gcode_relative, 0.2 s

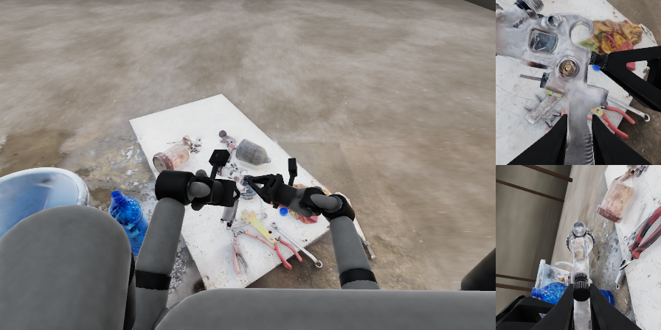R 533 45 228, 53 84 -11, 20 -26 -95, 13. L 493 95 218, 50 -48 -72, -36 -87 33, 21. Base. Camera 64 58 767, 71 0 -71, 1 -100 1

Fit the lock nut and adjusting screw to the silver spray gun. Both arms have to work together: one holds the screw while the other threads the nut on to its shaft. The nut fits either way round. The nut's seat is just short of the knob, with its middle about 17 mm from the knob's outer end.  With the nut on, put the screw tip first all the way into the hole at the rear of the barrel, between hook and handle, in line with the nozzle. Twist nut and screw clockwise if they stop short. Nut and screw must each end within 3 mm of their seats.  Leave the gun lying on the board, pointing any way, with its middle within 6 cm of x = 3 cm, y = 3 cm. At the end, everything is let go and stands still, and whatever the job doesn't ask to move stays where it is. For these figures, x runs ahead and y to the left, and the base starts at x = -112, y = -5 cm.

T1 G91 G1 X-0.5 Y-0.6 Z-0.8 A0.1 B0.1 C-0.1 S0.0
T2 G91 G1 X0.2 Y-0.7 Z0.4 A0.0 B0.0 C0.0 S0.0
